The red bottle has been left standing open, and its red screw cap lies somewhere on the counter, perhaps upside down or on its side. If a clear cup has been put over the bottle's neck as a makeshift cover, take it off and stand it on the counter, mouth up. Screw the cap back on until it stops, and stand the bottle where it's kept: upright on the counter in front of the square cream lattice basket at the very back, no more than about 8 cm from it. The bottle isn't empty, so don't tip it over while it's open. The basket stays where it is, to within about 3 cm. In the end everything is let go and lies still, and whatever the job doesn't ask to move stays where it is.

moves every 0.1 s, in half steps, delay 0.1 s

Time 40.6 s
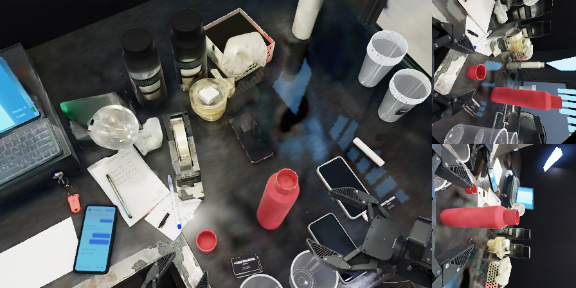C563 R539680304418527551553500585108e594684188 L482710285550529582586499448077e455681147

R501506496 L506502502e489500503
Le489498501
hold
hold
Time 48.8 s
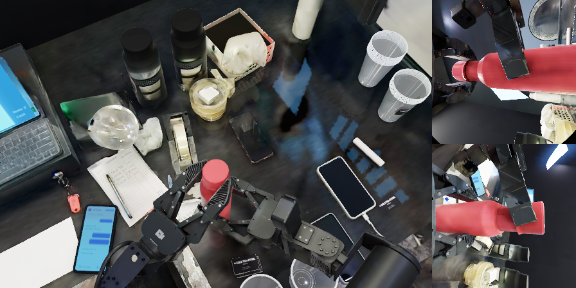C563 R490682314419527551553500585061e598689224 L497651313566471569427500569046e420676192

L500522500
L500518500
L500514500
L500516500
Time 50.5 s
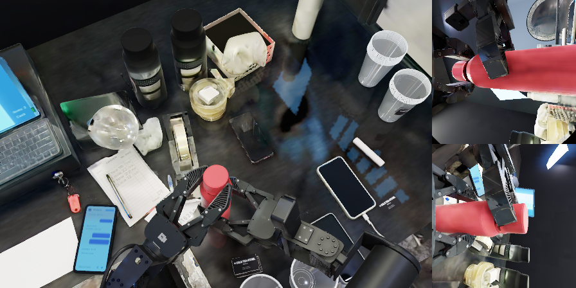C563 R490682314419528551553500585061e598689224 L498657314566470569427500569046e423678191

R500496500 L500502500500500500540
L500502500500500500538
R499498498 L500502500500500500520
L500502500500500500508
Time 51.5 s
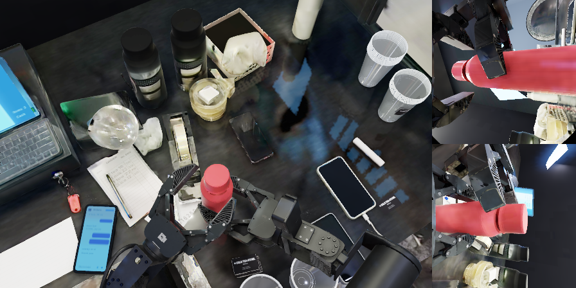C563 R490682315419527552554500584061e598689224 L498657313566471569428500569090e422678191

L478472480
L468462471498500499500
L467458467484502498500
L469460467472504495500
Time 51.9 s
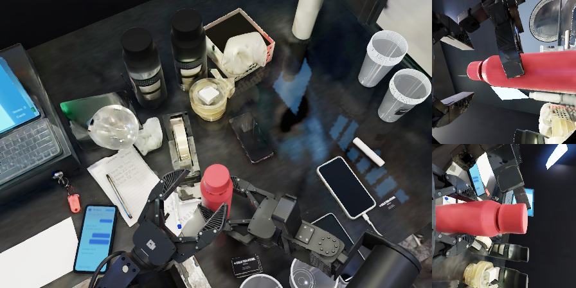C563 R490682314419527551553500585061e598689224 L493652309566472570428504569090e416673187

L481466472457510491500
L486478482443512489500
L491476485439514490500
L493476488437514487500
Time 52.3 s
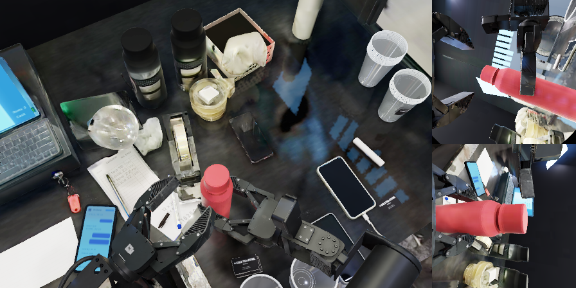C563 R490682314419527551553500585061e598689224 L489648305569493572435537566090e404659184

L493476494437510487500
L492478500435504489500
L493480502434498491500
L499484504434494493500
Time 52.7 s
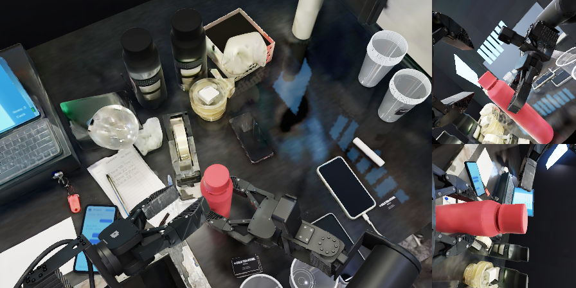C563 R490682314419527551553500585061e598689224 L488646303574518565443569545090e399649191

L502486507433488495500
L504488507433486495500
L509490506435482497500
L508492508434478499500
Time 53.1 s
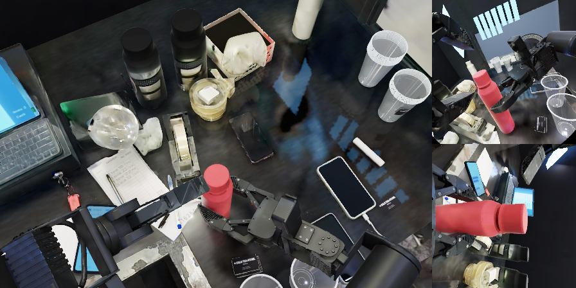C563 R490682314419527551553500585061e598689224 L488646304569549553446584492090e400645207

L511490507437474502500
L510492509441468505500
L515490504444464508500
L515490504445460512500
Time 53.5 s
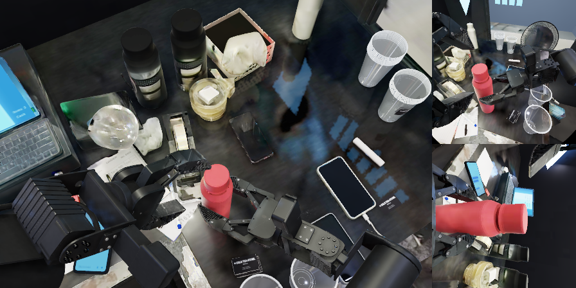C563 R490682314419527551553500585060e598689224 L488646306557573538453567443090e405641222

L517490507448458515500
L516490508452456516500
L516492510458450520500
L517494515463446523500e562380570
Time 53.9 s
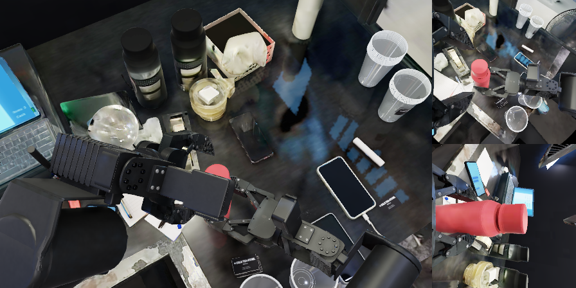C563 R490682314419527551553500585060e598689224 L490646306541588523470537412090e414632237

L517496515468444529500e575362561
L507496519470442535500
L510496517475448533500
L506494516480454528500
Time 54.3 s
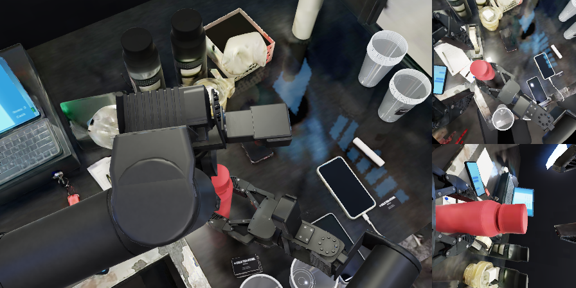C563 R490682314419527551553500585060e598689224 L494647309514599508510506401090e432606252

L501492513486468521500
L499492510492480514500
L498496506497490505500
L498496501
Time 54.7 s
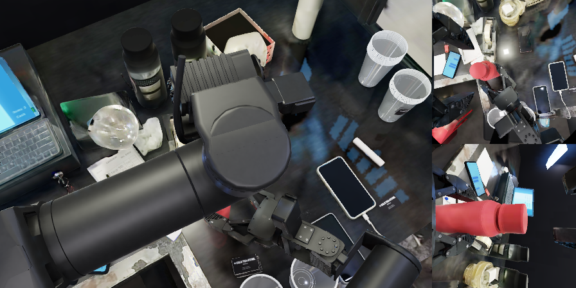C563 R490682314419527551553500585060e598689224 L495646311500600499530499404090e447592255

hold
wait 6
L502506501
L502514501
L502530501
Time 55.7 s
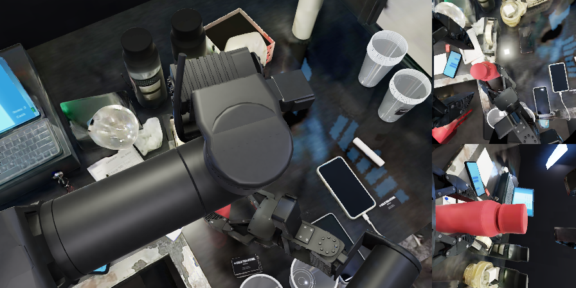C563 R490682314419527551553500585060e598689224 L495646311500600499531499405090e447592255

L502542501e499510504
L501548498e499508502
L498542499
L500532500
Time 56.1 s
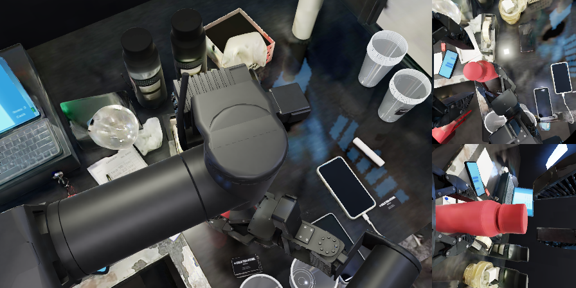C563 R490682314419527551553500585060e598689224 L495654311500600500530500405090e447594255

L502526499
L500514500500500500460
L502506501500500500460e502492499
L502500501502500501460e502490499
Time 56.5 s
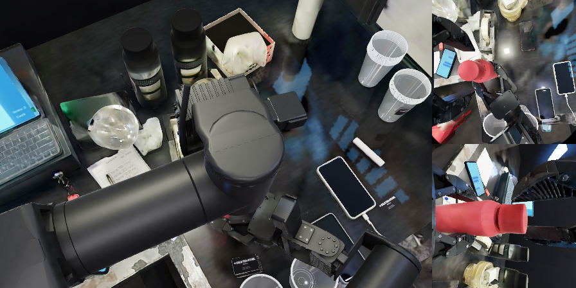C563 R490682314419527551553500585060e598689224 L495658310500600499531499405075e447596256

L499496502502500501466
L500500500500500500479
L502500501500500500487
L502500501500500500487
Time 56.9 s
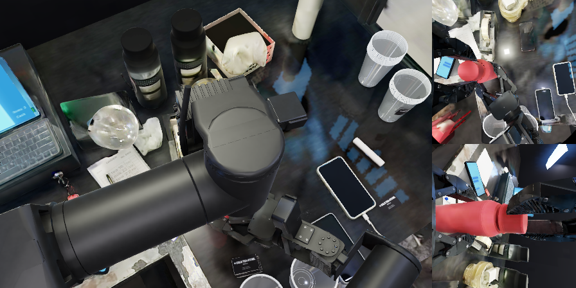C563 R490681314419527551553500585060e598689224 L495658311500600500531500405046e446595255

L500500500500500500487
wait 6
L502500501500516500490
L500504500500534500490
L500508500500570500490
L500510500499600502490e444498477
R497500497 L497508497498608501490e448502478
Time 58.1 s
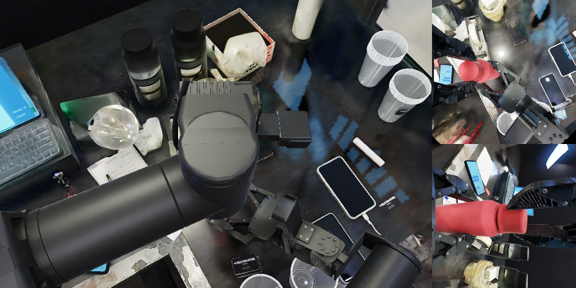C563 R490682315419528552554499584060e598689224 L495658311500600500493500400046e440596253

R497498497 L497506497498612501490
R497496497 L497508497498616499490
L499512498498622499490
L496512499498628499490
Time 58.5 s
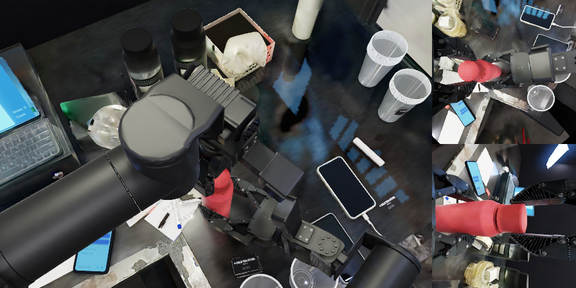C563 R490682314419528552554500584060e598689224 L495659311498600500429499429046e435598251

L498512499498636499490
L498512499499644498490e580530540
L498512499499652498490e620530546
L498510499501614498490e598522536
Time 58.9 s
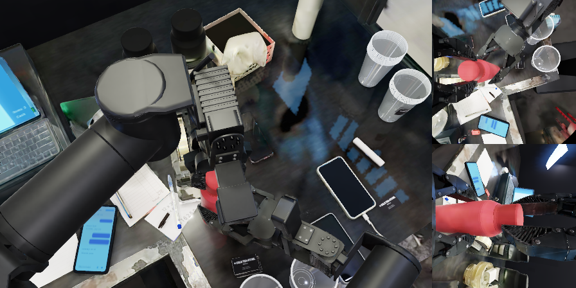C563 R490682314419527551553500585060e598689224 L495660311498600500401498488046e440603255

R503500503 L499510504503578497490e572516525
R503500505 L499514504501542498490e542512513
L498514501498508499490
R499496502 L500500500500500500490
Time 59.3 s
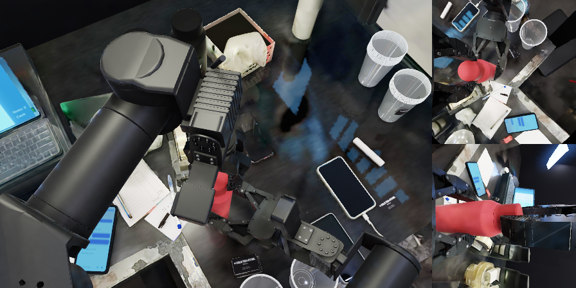C563 R490682314419528551553500585060e598689224 L496660312499600501404499530046e451605259

R500494500 L500500500
R500494500
R500494500
R500494500
R500494500
R500494500
R500494500
R500496500
R500496500
R500496500
R500496500
R499496498501488502490
R499496498501476502490
R499498498500468500490
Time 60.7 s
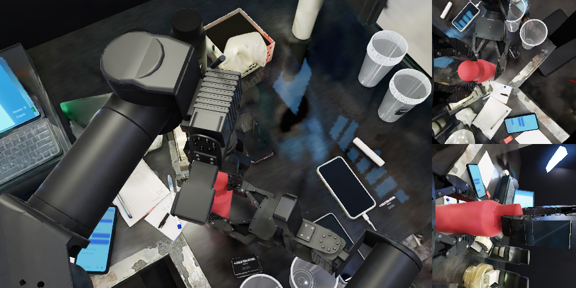C563 R490682314416527547548500587060e600688226 L496660312499600501404499530046e451605259

R497496497501464498490
R499496498502462501490
R499496496502462501490
R499496496500462500490
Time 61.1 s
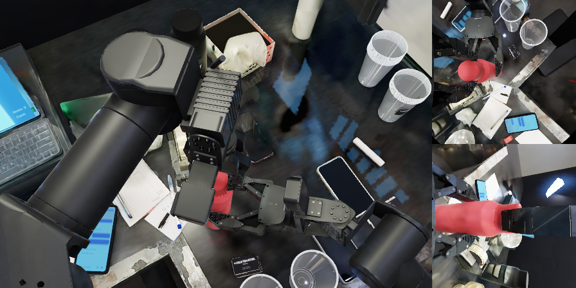C563 R489682312408527526527500596061e606684235 L496660312499600501405499530046e451605259

R497496495500462500490
R499496496500462500490
R499496496500462500490
R499496496499462502490
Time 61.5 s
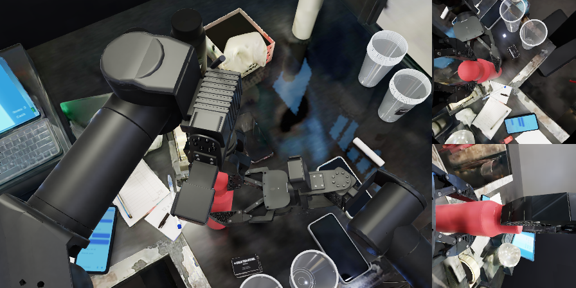C563 R489682311404528497496500600061e607678248 L496660312500600501404499530046e451605259

R499496496499462502490
R501496496500462500490
R499498496500462500490
R499498496498462499490e447482552
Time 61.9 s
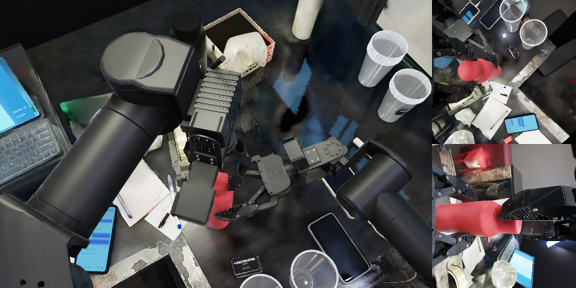C563 R490682309409528471469498595060e602674259 L496661312500600501404499530047e451605259

R499498496498462499490
R501498496498462501490
R502498499496462499490
R499498502496480499490
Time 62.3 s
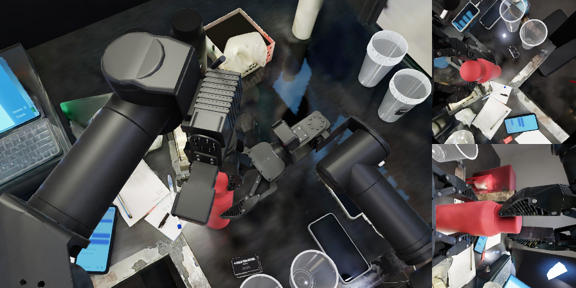C563 R491682307421528446443498582060e592670268 L496661312499600501404499530046e451605259

R498498508
R501498504e505492505
R501498504
R503498505
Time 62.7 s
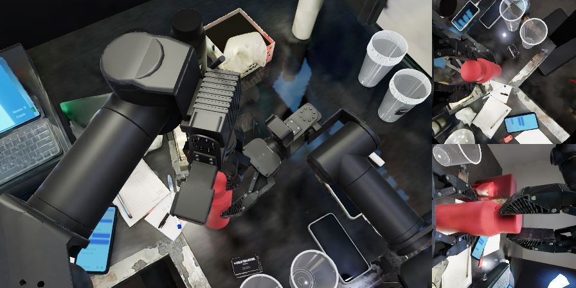C563 R490682307424528441438498579060e588668272 L495661312499600501404499530045e451605259

R503498505
R503498505
R503498505
R503498505 L502500499498500499540
R503498505 L502500499498500499540
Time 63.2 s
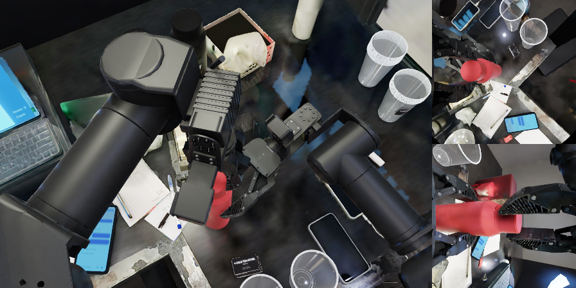C563 R490681307424528441438498579060e588667272 L495661312499600501404499530048e451605259

R503502505 L504500499501500498535
R502508501 L504498499501500498517
R502506501 L504496499499498498506
R501504498 L504496499
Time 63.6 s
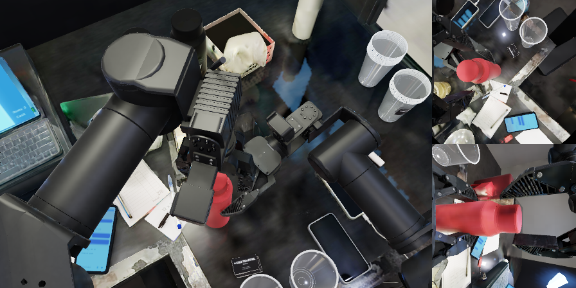C563 R490681307424527441439499579060e588667272 L495661312499600501405498530086e451605259

R501504498 L504496501
R501504498 L504496499
R501504498 L504496499
R501504498 L504498499
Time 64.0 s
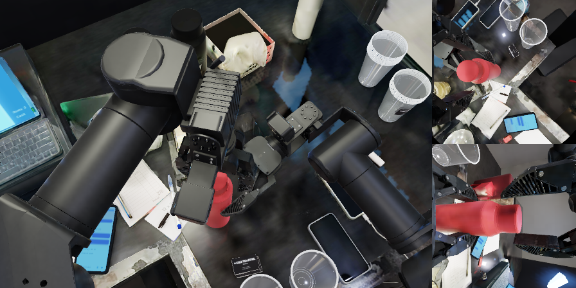C563 R490681307424527441439499579060e588667272 L495661312499600500404499529086e451605259

R501504498 L502498501
L504496499501456498500
L504496499501410498500
L501490498502392499500e410448456
L501492498502384501500e431444457
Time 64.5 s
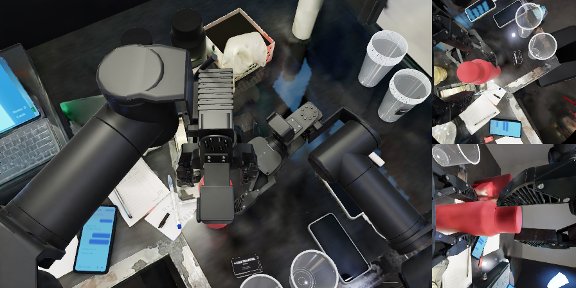C563 R490681307424527441439499579060e589667272 L496662312499600499400499494086e443602256

L497496497502420501460e458460470
L497496497502460501460e477478484
L499496496502492501460
L502496499500500500471
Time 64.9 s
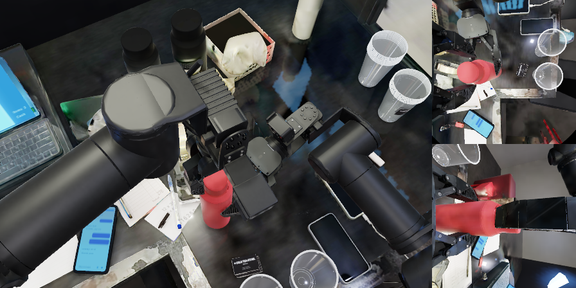C563 R490681307424527441439499579060e589667272 L495661312499600500411499453055e435597252

L504494499501500498484
L506496500501500498487
L504496499501500498487
L504496499501500498487
L506496500
L506496500
L504496499
L504496499
L506496500
L506496500
L506496500
L506496500
L506496500
L504496501
L504496501500516500490
L504496499500532500490
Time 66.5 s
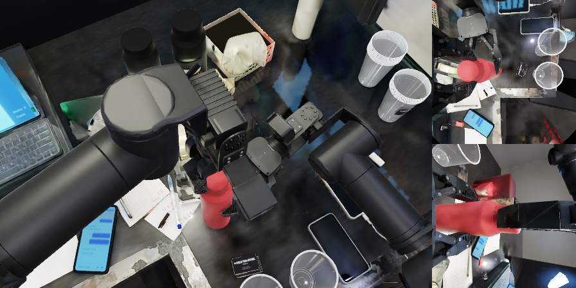C563 R490681307424527441439499579060e589667272 L495661312499600500411499455047e435597251

L500500500500500500490
L500500500500500500490
L498496499500508500490
hold
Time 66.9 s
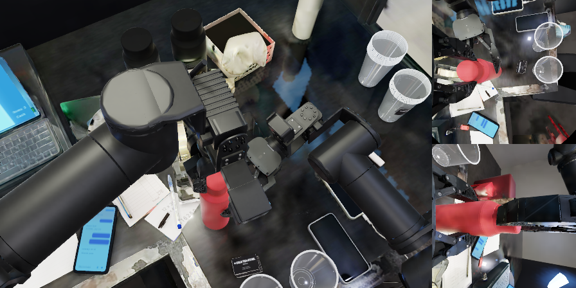C563 R490681307424527441439499579060e589667272 L495661311498600500408498462047e436597252

hold
hold
L500498500500518500490
L500498500500534500490
L500498500500542500490
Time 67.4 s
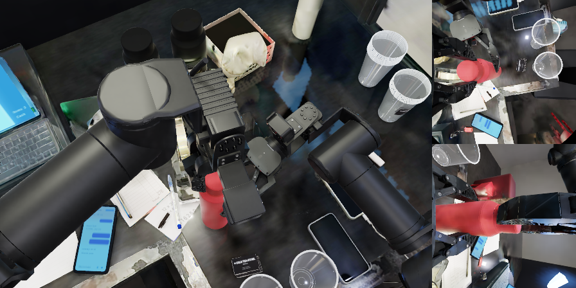C563 R490681307424527441439499579060e589667272 L495661311498600500404498472046e437598253

L499500502500544500490
L500500500500500500490
L500500500500500500490
L498498499500512500490
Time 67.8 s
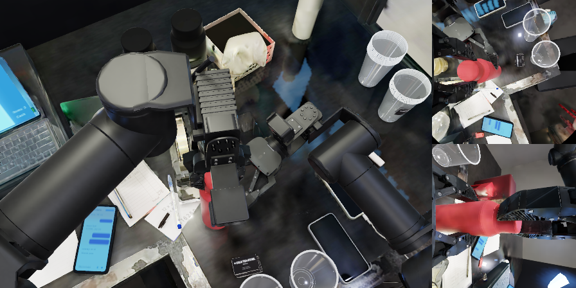C563 R490681307424527441438499579060e589667272 L495661311498600500401498488046e440600255

hold
hold
hold
hold
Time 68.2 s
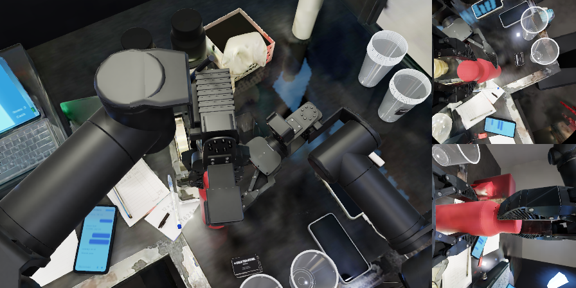C563 R490681307424527441439499579060e589667272 L495661312498600500400499492046e441600255

L500498500500500500540
L500496500500500500540
L500492500500498500540
Re512486509 L501488502500498500538e505476495
